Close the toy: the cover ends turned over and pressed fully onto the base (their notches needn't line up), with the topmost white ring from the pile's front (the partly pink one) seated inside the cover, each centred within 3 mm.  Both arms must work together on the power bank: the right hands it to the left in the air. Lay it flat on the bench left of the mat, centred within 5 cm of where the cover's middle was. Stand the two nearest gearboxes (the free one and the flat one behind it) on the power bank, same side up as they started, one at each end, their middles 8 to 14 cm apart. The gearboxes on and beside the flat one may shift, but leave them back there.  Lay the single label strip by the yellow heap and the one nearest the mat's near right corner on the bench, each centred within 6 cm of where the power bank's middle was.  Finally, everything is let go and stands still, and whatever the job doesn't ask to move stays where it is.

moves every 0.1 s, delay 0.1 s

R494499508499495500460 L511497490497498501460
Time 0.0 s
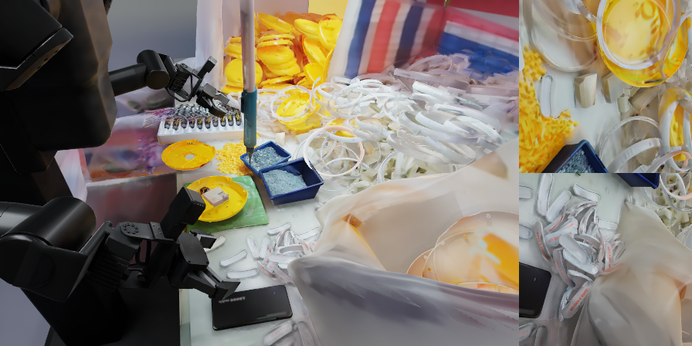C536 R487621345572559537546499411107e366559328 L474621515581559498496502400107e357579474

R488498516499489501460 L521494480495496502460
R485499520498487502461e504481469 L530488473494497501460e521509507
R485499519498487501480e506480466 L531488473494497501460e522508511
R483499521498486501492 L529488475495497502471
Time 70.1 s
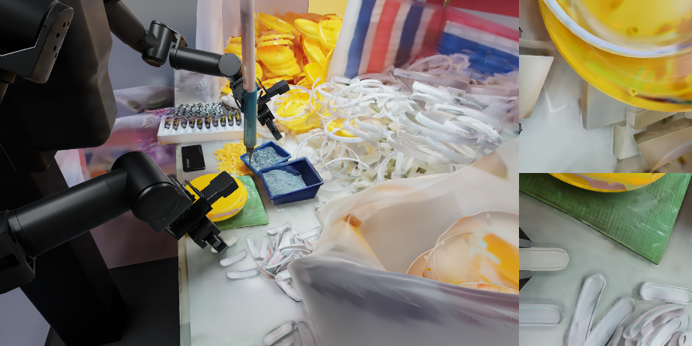C536 R475649380535590526559500420019e396574320 L518643509549586511523500403070e415564518

R499493498500500500491 L509513500
R500486497500500500491 L506509501
R501485497 L504506501
R501491498 L502503501
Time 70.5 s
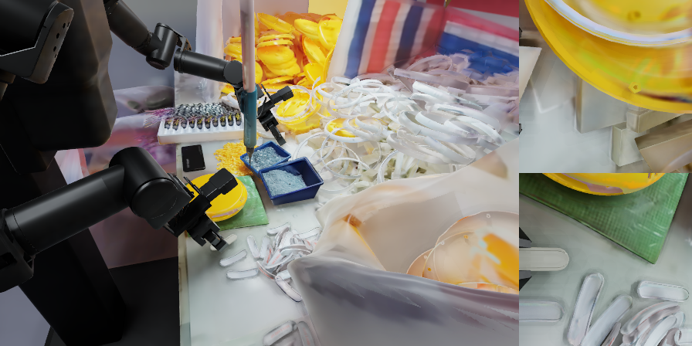C536 R475646379535590526559500420019e395573320 L521648509549586511523500403070e419565515

R500493498
R499492498
R500492498
R500493498
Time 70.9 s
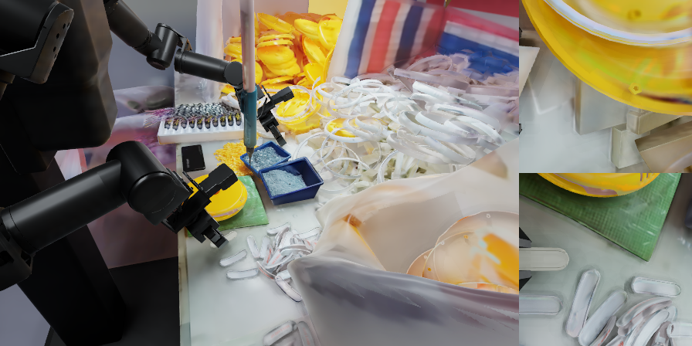C536 R475643379536590526559500419019e395573320 L521649510549586511523500403070e420565514

R500493498
R500493498
R500494498e503497494
R500496499e504497494
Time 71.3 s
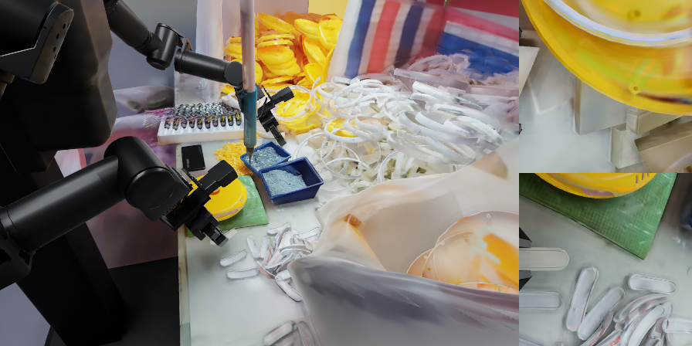C536 R475640378535590526559500419019e395573319 L521649510549586511523500403070e420565514

R501498498
hold
hold
hold
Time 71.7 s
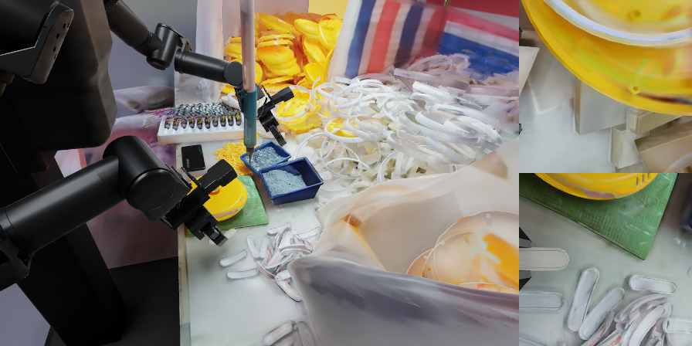C536 R475640378535590526559500420019e396572318 L521649510549586511523500403070e420565514

L501501499500500500473
L501501498500500500473
L500501498500500501481
L500500499500500501486
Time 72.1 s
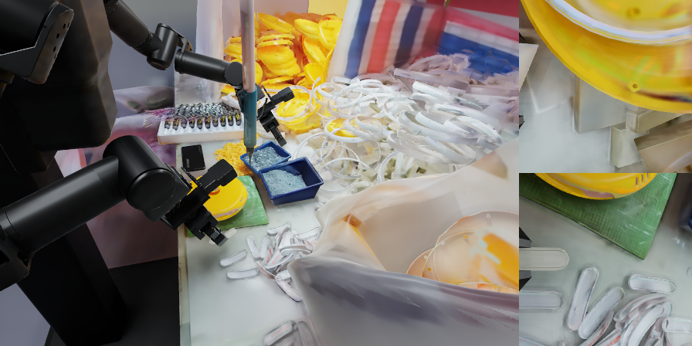C536 R475639378535590526559500420019e396572318 L522649509549586511523500403058e420565514

L500500499500500500486
L500500500500500500486
L497493499
L494484498
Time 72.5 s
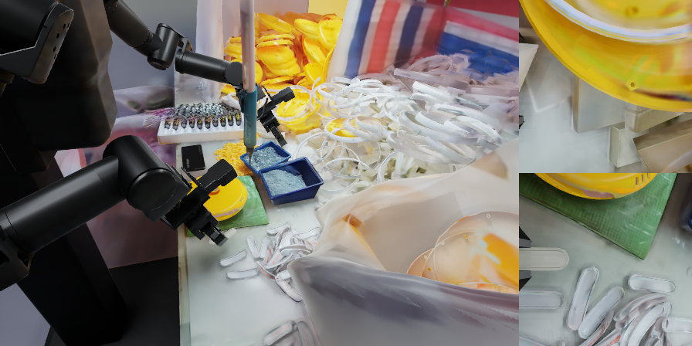C536 R475639378535590526559500420019e396572318 L522649509549587511523500403058e420565514

L489475498
L484471499
L489482500
L496494501
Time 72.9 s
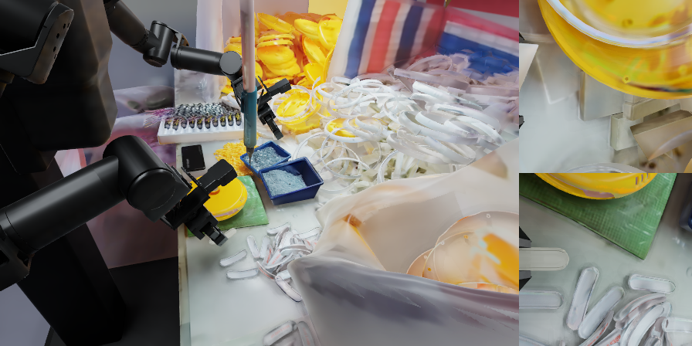C536 R475639378535590526559500420019e396572318 L518640508549587511523500403058e416564518

hold
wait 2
R505500486500504500490 L486494496
R510500472500508500490 L473489491
R512500464500511500490 L466488488500501500490
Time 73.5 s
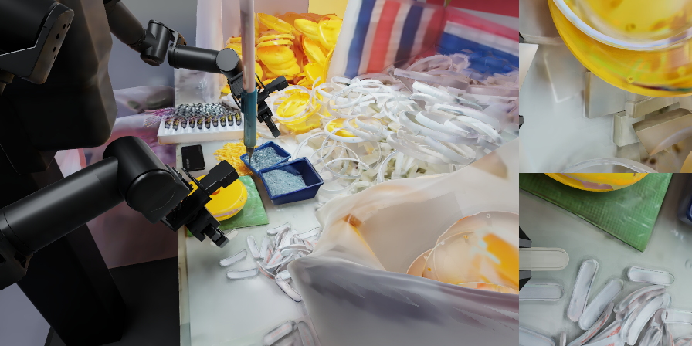C536 R477639375537590525557500418019e395572318 L514637506549586511523500403058e412563520

R507501475500508501490 L476493492
R507501475500508501490 L476495492500502500490
R509501471500510501490 L471493489500503500490
R512501464500511500490 L465492487500503500490
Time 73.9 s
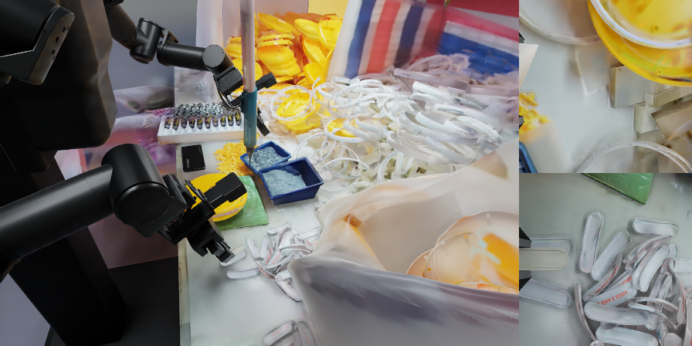C536 R481639363539590520546500411019e393571318 L504633502549586510521500402058e403562524

R507501476500507500490e497498498 L475495492
R507501475500508500490 L475499490500504501490e480498503
R510501470500510501490 L470500486500506501490e477496504
R512500464500512500490 L465501483499506500490
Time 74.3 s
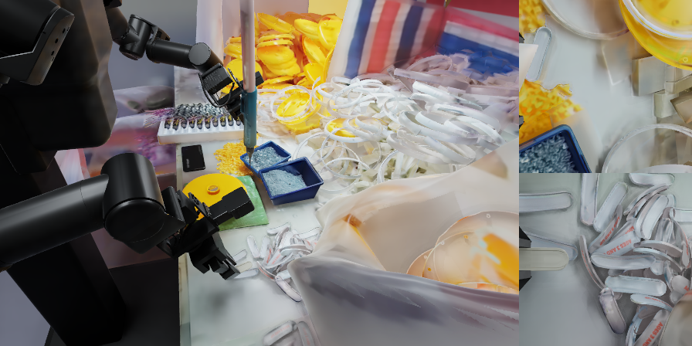C536 R485639352541590515535500406019e391571318 L493631498550586508516500401058e394560527

R509500476500508500490 L475502489500504500490
R507503479500506500490e503499497 L475503489500505501490
R509506477500507500490e505499496 L471502486500506500490
R511507469499508500490 L464503483500507501490
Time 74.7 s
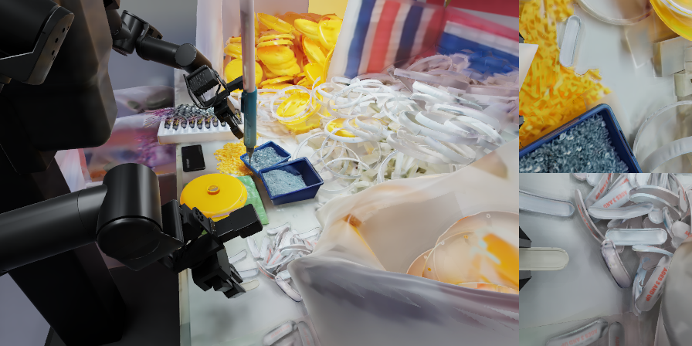C536 R488639342543590511524500403019e392571319 L483631492551586504509500400058e386557529

R507505480500505500490 L474504487500505501490
R505509487500503500490 L475504487500505501490
R504515490 L471503485500506501490
R504519488500502501490 L463504481500508501490
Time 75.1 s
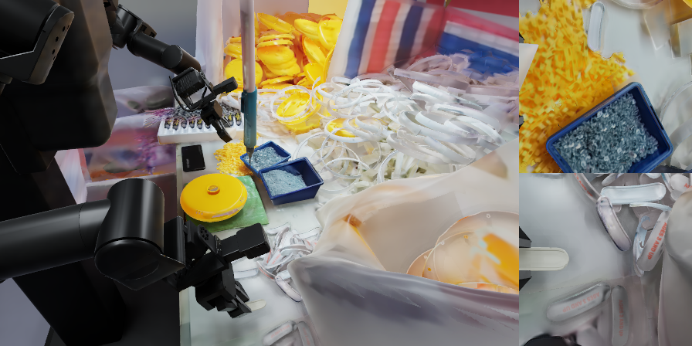C536 R492642334544590507518500402019e393571318 L472632487551586501501500400058e381552531

R502513492 L474503487500506501490
R501508497 L473505487500505501490
R500507499 L471506485500506500490e485493500
R499508499 L463509480499507502490e483493500
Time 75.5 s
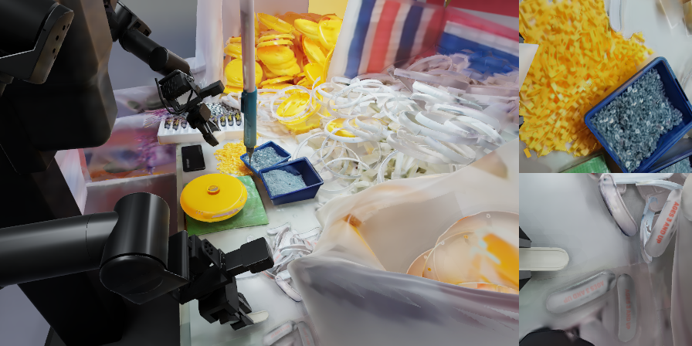C536 R493647331543590507516500401019e394572318 L462633482551586497493501400058e376548533

R499506500 L474506487499504502490
R499503500 L479510489499503501490
L480514489
L477516488500502501490
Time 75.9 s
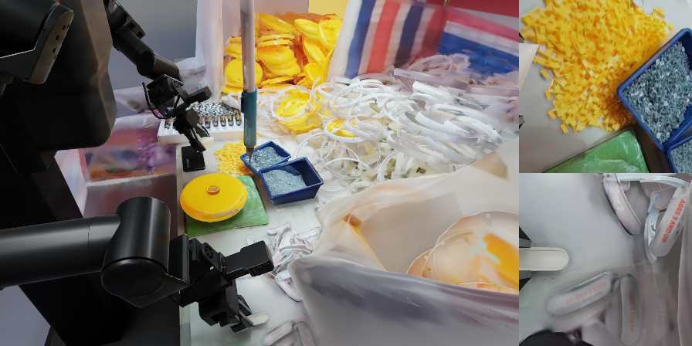C536 R492648331543590507516500401019e394572318 L453636477551586493486500401058e372547533

L482515490
L486513492499501501490
L489511493
L492509495
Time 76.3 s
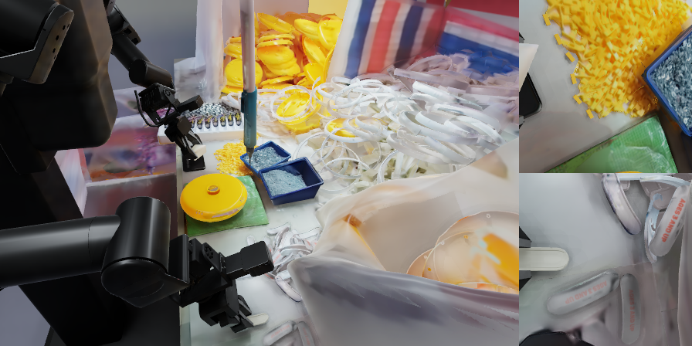C536 R492648331543590507516500401019e394572318 L446641473550586492484500401058e369548531

L493508495
L495506496500501500490
L495505497
L497506499
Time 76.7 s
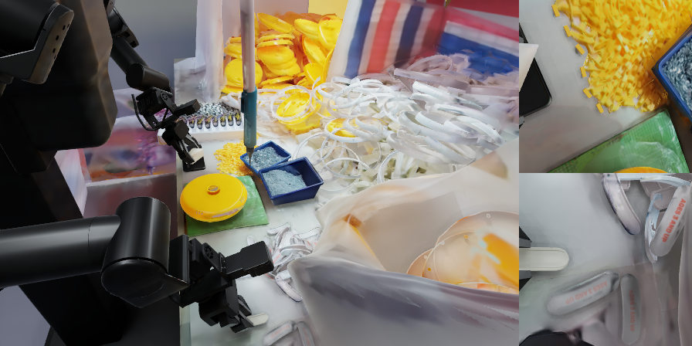C536 R492648331543590507516500401019e394572318 L444643472550586492484500401058e368549530

L498507499
L499507499
L500505499
L500502500
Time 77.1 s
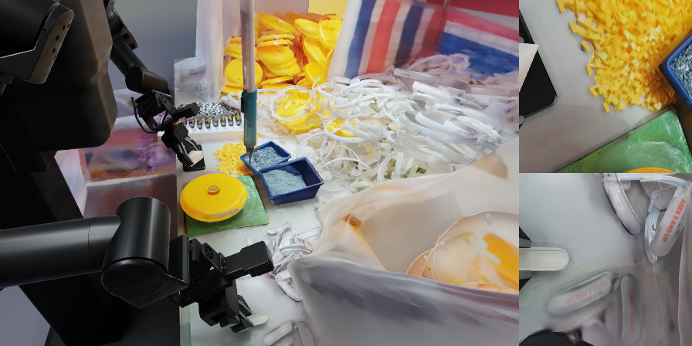C536 R492648331543590507516500401019e394572318 L443646472549587492483500401058e368550529

hold
hold
hold
R500500500500500500514 L501500500500500500515
R500500500500500500509 L501500500500500500515
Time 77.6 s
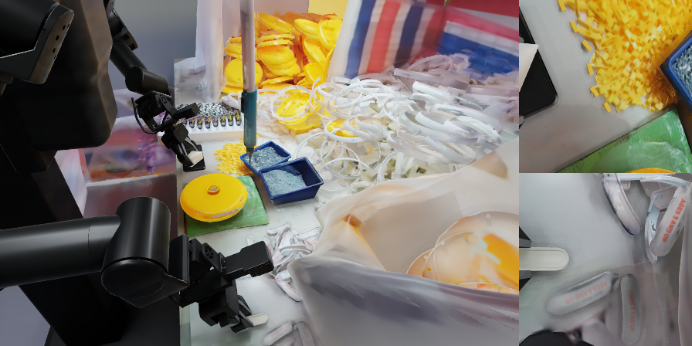C536 R492648331543590507516500401020e394572318 L443646472550586492483500401058e368551529

R500500500500500500506 L500500500500500500513
hold
hold
hold
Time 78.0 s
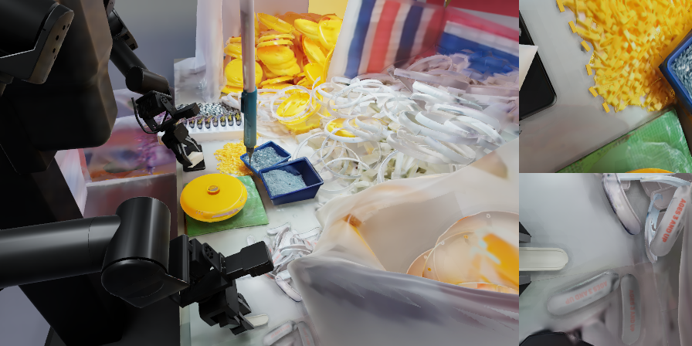C536 R492648331543590507516500401027e394571318 L444646472550586492483500401072e368550529

hold
R496487501500499500512 L499484500
R492473502500499499512 L498467501
R489470512501494498509 L505469506501508499460
R487475523503488498500 L510480511502514500460
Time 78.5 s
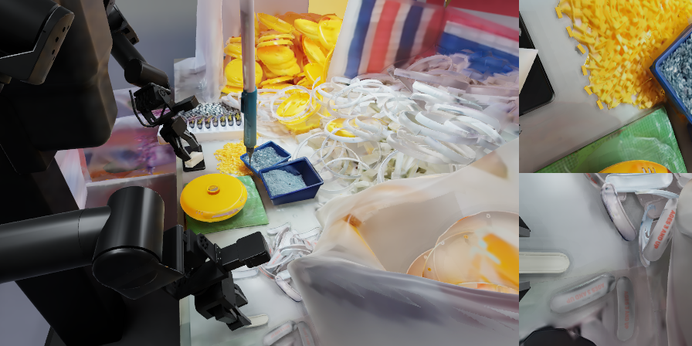C536 R491642333544590508519500402037e392570317 L443639471549587490482499402067e369546532

R487482523503488499500 L512487513503512499470
R487483523502488499500 L516489513502512498489
R486482528503486498500 L514493513502515499500
R489485524502488498500 L515493514503512499500
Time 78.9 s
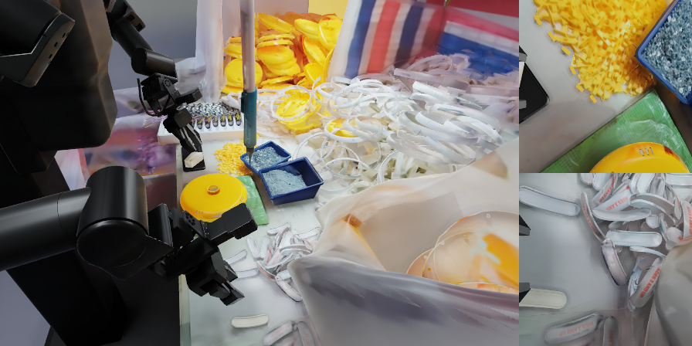C536 R486634342544588519535503406039e389564311 L446634475546587482463500407033e374539537

R487486523502488499500 L515493515503512499500
R487483527503486499500 L516493514502514499500
R489486523502488499500 L515494515503511498500
R489488524502487498500 L515494515503512498500
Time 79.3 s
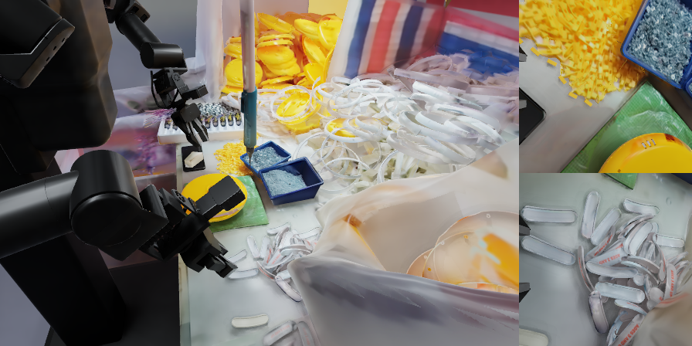C536 R482627352541586530551505414039e389558305 L451632479543587476447503415032e377534539

R487486529503485498500 L514494515502515499500
R488489525502488499500 L514495514502511499500
R489491526502488499500 L514495514503511499500
R488491531503486498500 L515495514503514499500
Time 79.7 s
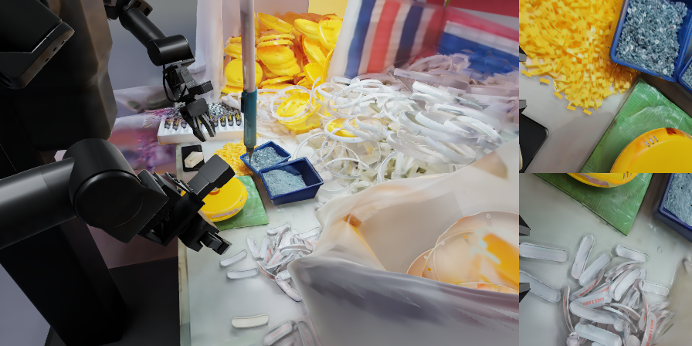C536 R478623362537584540566507425039e391554301 L456630484539587470432505427032e379532540

R490493526502488498500 L515495513502511499500
R489495527502488499500 L516496513502511499500
R489495532503486498500 L518497513502514499500
R491494528503488498500 L518498511502511499500
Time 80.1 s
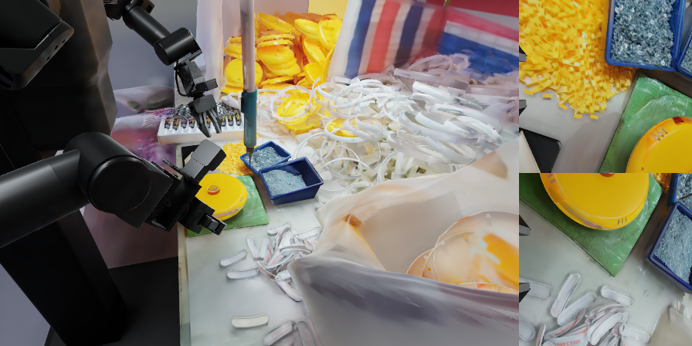C536 R474620374531582549578507438039e397552297 L461629488532588466419507441032e381532540

R490495528503488498500 L520499511501511499500
R490495533503486498500 L522499511501514499500
R491496528503488498500 L521499511502511499500
R493495528503487498500 L523499510502511499500
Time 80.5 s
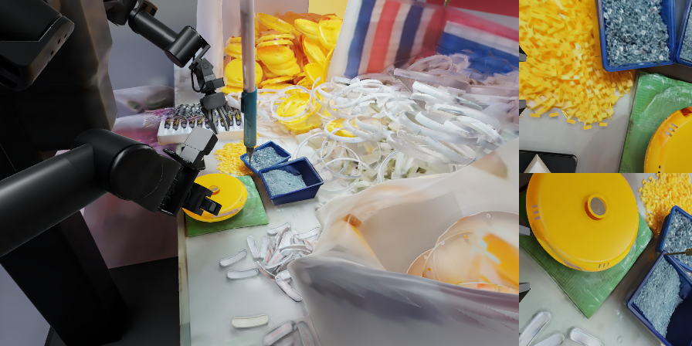C536 R470619385524579557588507453039e405552295 L467629493526589462410508458032e384537539

R490495532503485498500 L525500511501514499500
R493495528502488498500 L523500511501511498500
R493496529502489498500 L523500511501511498500
R491495533503487497500 L524501511501514499500
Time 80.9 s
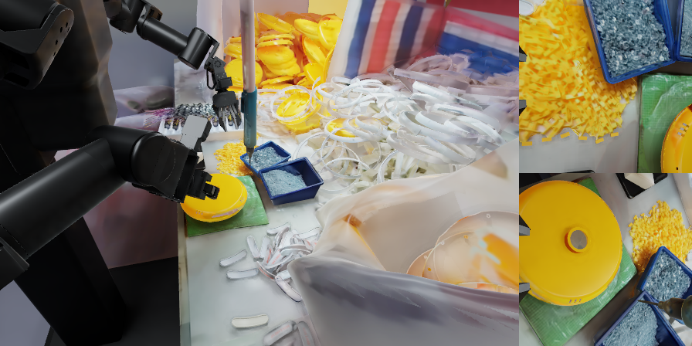C536 R466617397515576563595507470039e414554295 L475630497519590460404509475032e389543537

R493495529503488498500 L523500511502511499500
R494496529503489498500 L526502512501509499500
R494497533503489498500 L529505514501510499500e527521486
R491496538503488498500 L533507516501510499500e533521483
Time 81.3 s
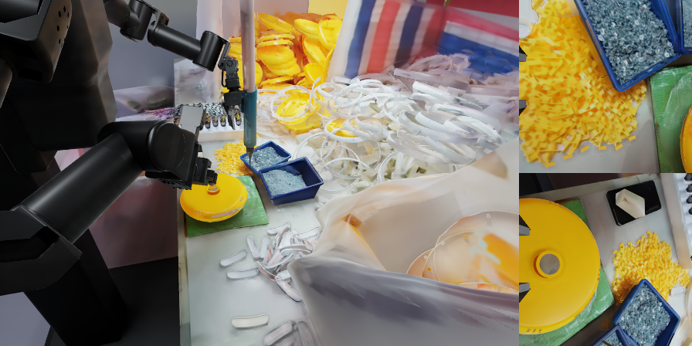C536 R463616408506574567599505486039e423559300 L483631502512590459401509492032e398549534

R493497538503489498500 L534509515500507498500
R494497539503490498500 L535512517500503498500
R495498536502491498500 L531513516500502499500
R496497527502493499500 L524508511
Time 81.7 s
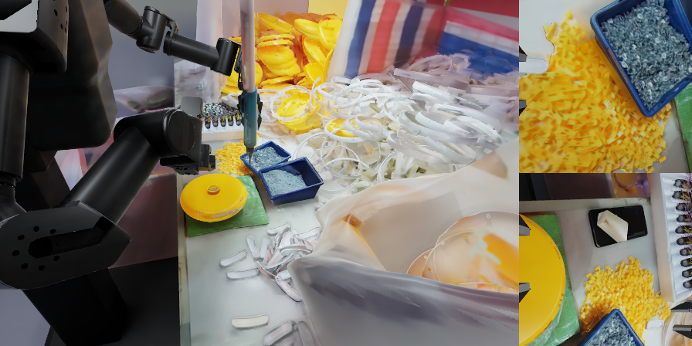C536 R460616423497572570600503502039e431567308 L494636508509590458401511502032e410555528

R497498523502495499500 L514502505
R498500521501496499500 L505499501
R497499519501496499500
R498499516501496499500
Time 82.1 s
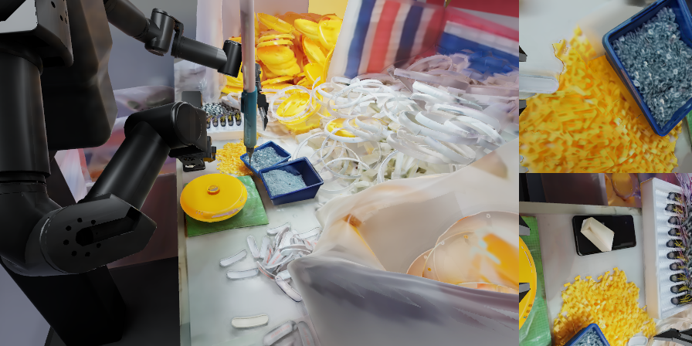C536 R458616432493570571600502509039e436571315 L499638510509590458401511502032e417556524

R498499513501497499500
R499499511
R499499509501498500500
R499499507
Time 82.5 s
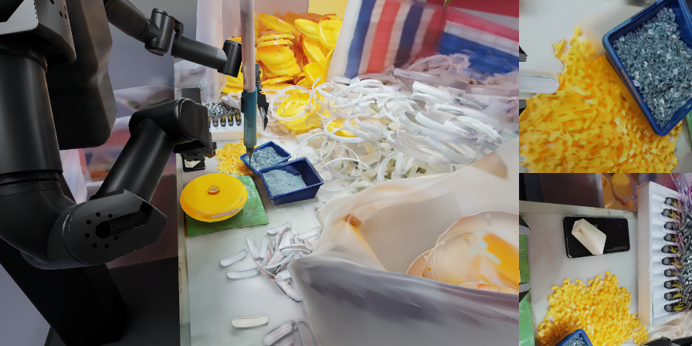C536 R457616436490570571599501513039e438573319 L499638510509590458401511502032e417556524

R500499507500498500500
R499499508
R500499508501499499500
R500499505
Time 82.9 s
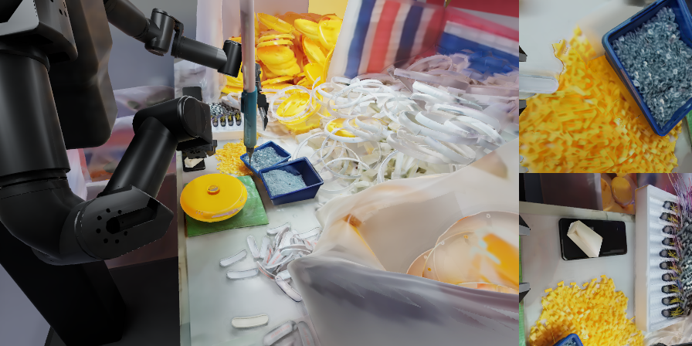C536 R457616439489570571599501515039e440574321 L499638510509590458401511502032e417556524

hold
hold
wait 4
L502509500
L503515501
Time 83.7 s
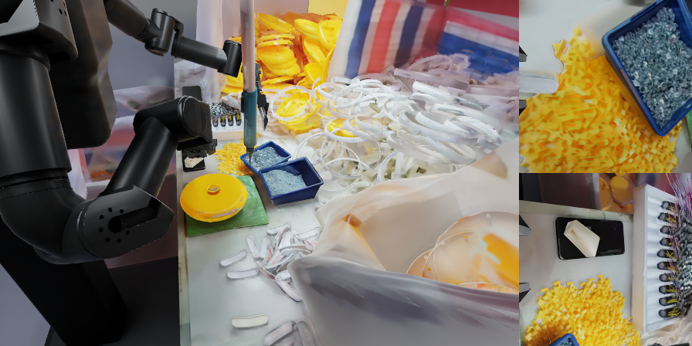C536 R457616439489569571599500515039e440574322 L499638510509590458401511502032e417556524

L502512500
L503509501
L503510501
L503510500
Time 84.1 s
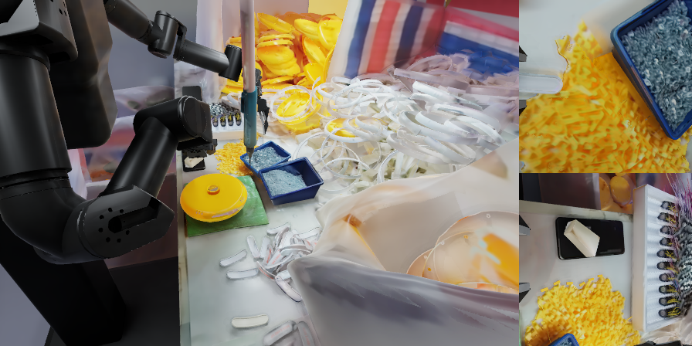C536 R457616439489569571599500515039e440574322 L499643511509591458401511503032e420557521

L503506499
L502505500
L502506500
L502505500
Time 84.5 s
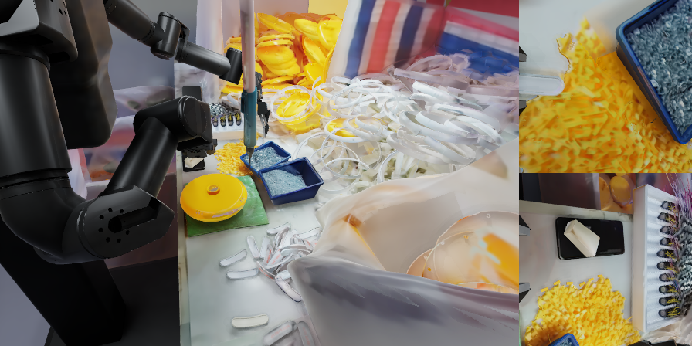C536 R457616439489569571599500515039e440574322 L500646511509590458401511502032e423558519

L502504499
L502505500
L502505500
L502502499
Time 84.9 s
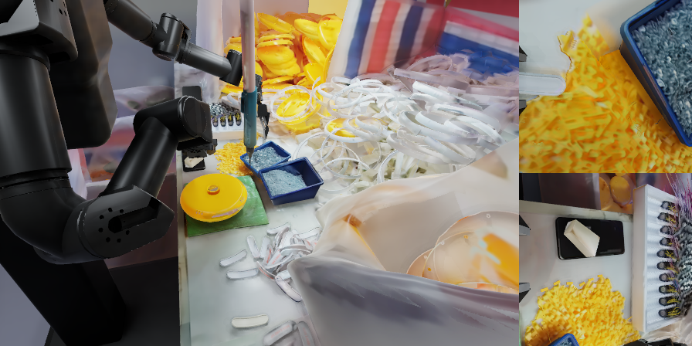C536 R457616439489569571599500515039e440574322 L500648511509590458401511502032e425558518

hold
hold
hold
hold
L500501500500500500477
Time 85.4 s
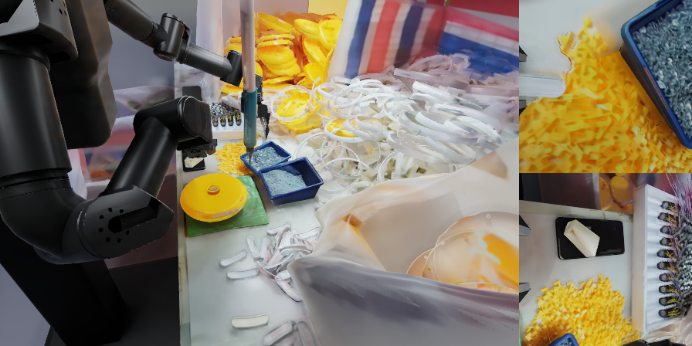C536 R457616439489569571599500515039e440574322 L501648511509590458401511502032e426559517

L500501500500500500477
L500501500500500500484
hold
L498491499
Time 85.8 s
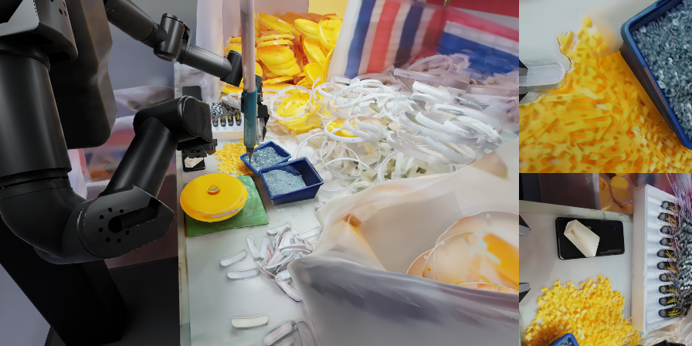C536 R457616439489569571599500515039e440574322 L500648511509590458401511502009e425558518

L497483498
L492475496
L488472495
L491482496
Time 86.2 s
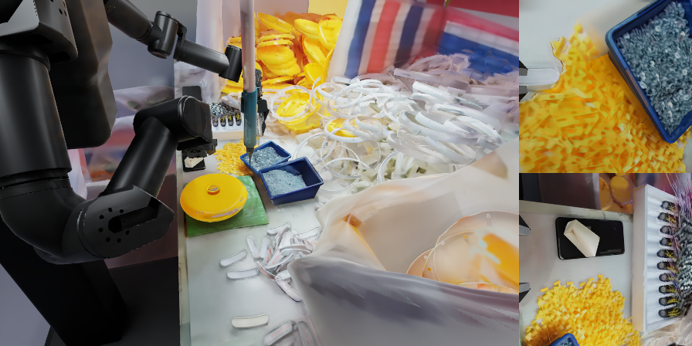C536 R457616439489569571599500515039e440574322 L499641509509590458401511502009e419557522

L495494500
L498500500
hold
hold
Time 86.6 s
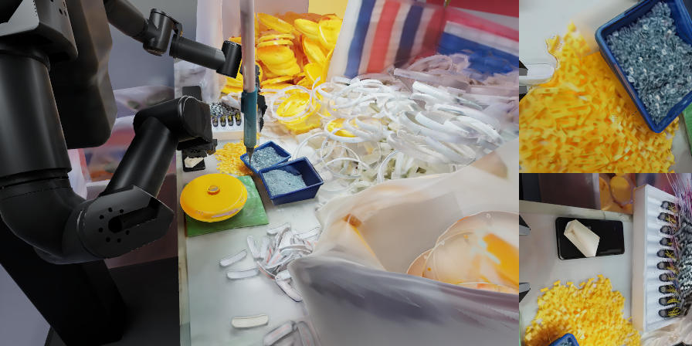C536 R457616439489569571599500515039e440574322 L498638508509591459401512503009e416556524

hold
L504508504504499504523
L508515506507498507523
L510510502504498505517
L510508501503498503500
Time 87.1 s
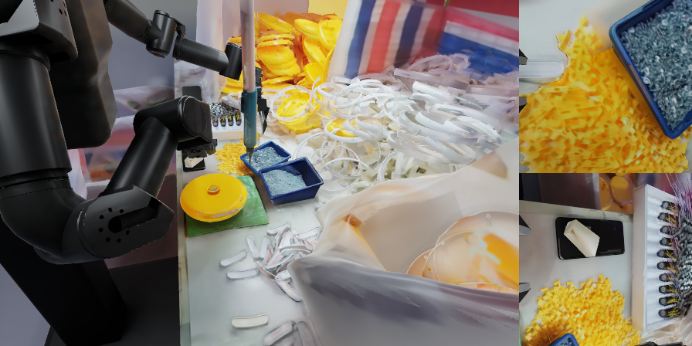C536 R457616439489569571599500515039e440574322 L499642510504593464400505501029e419557522

L508510504504498503500
L507510501504499504500
L505506501502499503500
L504505500
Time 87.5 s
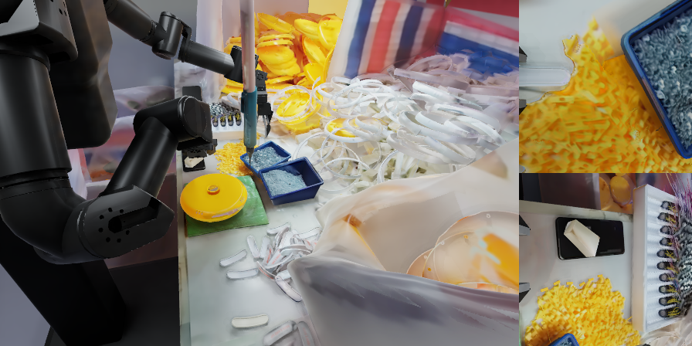C536 R457616439489569571599500515039e440574322 L501645511501595468400500499032e425558519

L502506500
L502505500
L502505500
L502506500
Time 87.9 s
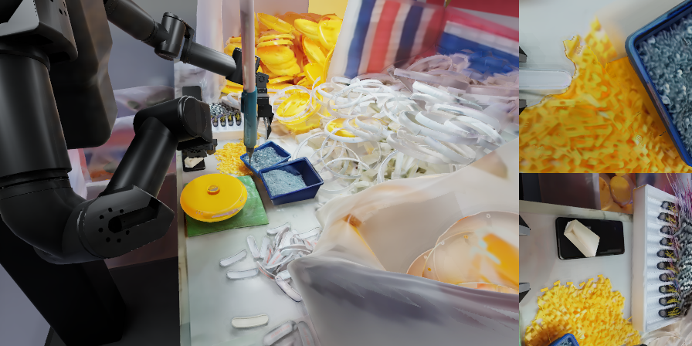C536 R457616439489569571599500515039e440574322 L502648511500595468400500498032e427558517

L501506499
L501503499
hold
hold
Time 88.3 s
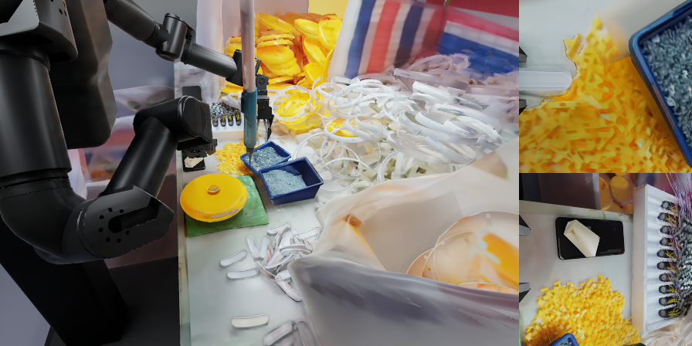C536 R457616439489569571599500515039e440574322 L502649511500595468400500498032e428558516

hold
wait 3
L501501500501500500477
L502501500501500500477
L501501500500500500484
